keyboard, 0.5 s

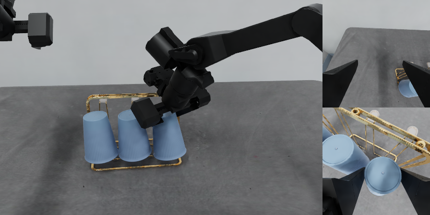R 6 362 654, -28 83 48, 82 -5 57, 58. L -312 182 653, -6 64 77, 100 -1 9, 86. Camera 491, 0 45 89, 100 0 0

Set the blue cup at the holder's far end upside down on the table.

R> d4 r45 s1 i2 j3 x10
